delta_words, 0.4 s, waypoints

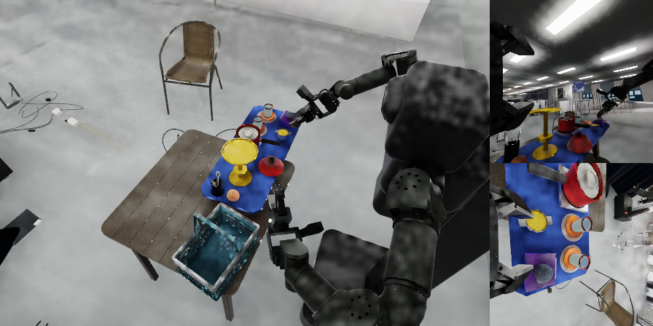R 241 974 1134, -62 73 30, 44 -1 90, 82. L 93 801 580, -15 -21 97, -12 97 19, 82. Camera 1192, 0 75 66, 100 0 0

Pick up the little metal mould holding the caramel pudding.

R left 16 down 11 near 54 cw 1 tipleft 1 open 1 L right 0 tipaway 0 close 1
